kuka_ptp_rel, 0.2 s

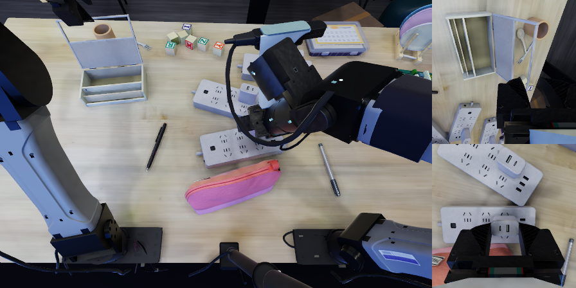R joints 39 80 53 -40 11 23, 265 -71 85, 41 10 -90, 25 -97 1, 48. L joints 11 123 133 -77 2 -87, 487 335 199, 37 5 -93, 92 13 38, 40. Camera 16 41 522, 40 -2 -91, 1 -100 3

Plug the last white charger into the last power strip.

R: PTP_REL {A1 0.08, A2 0.00, A3 0.09, A4 0.02, A5 0.04, A6 0.06}
R: GRIP(29.9)
L: GRIP(39.6)
